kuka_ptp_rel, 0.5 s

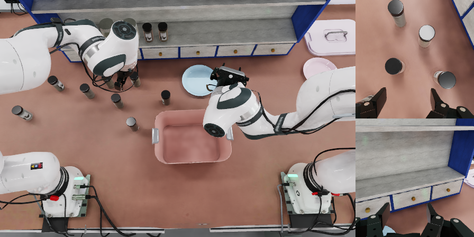R joints 14 3 48 -139 -83 109 139, 426 -196 252, 88 -31 -35, -33 -94 0, 63. L joints 8 1 -48 -132 18 126 -121, 408 259 189, 8 24 -97, 94 -34 0, 72. Camera -88 27 1045, 35 0 -94, -1 -100 -1

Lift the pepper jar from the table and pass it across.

R: PTP_REL {A1 0.56, A2 -0.11, A3 -0.60, A4 -0.03, A5 0.04, A6 0.09, A7 -0.04}
R: GRIP(63.3)
L: PTP_REL {A1 0.17, A2 -1.34, A3 5.60, A4 -10.17, A5 -14.23, A6 13.27, A7 2.90}
L: GRIP(71.6)
